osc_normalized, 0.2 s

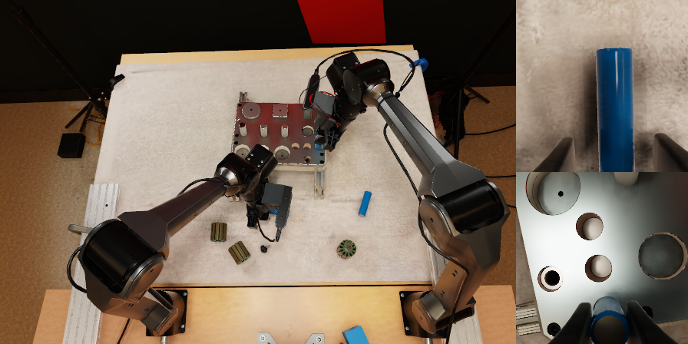R 392 -80 113, -2 34 -94, 96 -24 -11, 18. L 239 55 19, -7 -24 -97, -97 23 1, 42. Camera -5 25 870, 38 6 -92, 0 -100 -6

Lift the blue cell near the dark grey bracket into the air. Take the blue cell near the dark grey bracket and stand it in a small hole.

[-0.023, -0.007, -0.021, 0.045, -0.082, 0.010, 1.00, 0.000, 0.000, 0.000, 0.002, 0.002, 0.008, 0.17]
